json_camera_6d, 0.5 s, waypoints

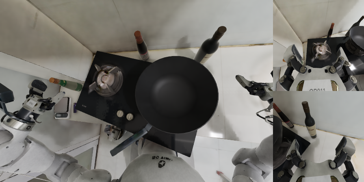R 434 -78 395, -16 -87 47, 95 -27 -17, 124. L -330 -24 431, 44 -84 33, 89 35 -30, 123. Camera 733, -23 -17 -96
{"right": {"position": [0.434, -0.078, 0.395], "rotation": [-0.270, -0.414, -0.869, 0.949, -0.269, -0.167], "gripper": 0.124}, "left": {"position": [-0.330, -0.024, 0.431], "rotation": [-0.133, -0.422, -0.897, 0.888, 0.352, -0.297], "gripper": 0.123}}

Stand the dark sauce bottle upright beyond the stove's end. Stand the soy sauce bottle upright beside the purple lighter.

{"right": {"position": [0.400, -0.113, 0.396], "rotation": [-0.293, -0.455, -0.841, 0.943, -0.282, -0.175], "gripper": 0.104}, "left": {"position": [-0.211, -0.100, 0.475], "rotation": [-0.092, -0.469, -0.879, 0.889, 0.359, -0.284], "gripper": 0.103}}
